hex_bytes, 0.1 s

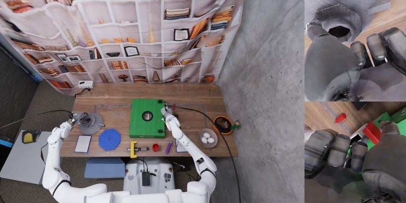R 131 1202 545, 29 95 9, 6 7 -100, 34, tips -52 -141 232, -48 -182 231, -19 -137 132, 1 -142 128, 18 -151 119. L -550 1226 502, 0 100 -1, -30 1 95, 86, tips -90 116 221, -92 219 219, -42 139 132, -21 145 131, -2 149 119. Camera 1304, 1 87 49, 100 -1 0

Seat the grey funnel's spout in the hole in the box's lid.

8008008008008008009EE8008008008008008008008008008008008008008008007FE80082F8008008000FC800800800800800800800800800800800800800800800
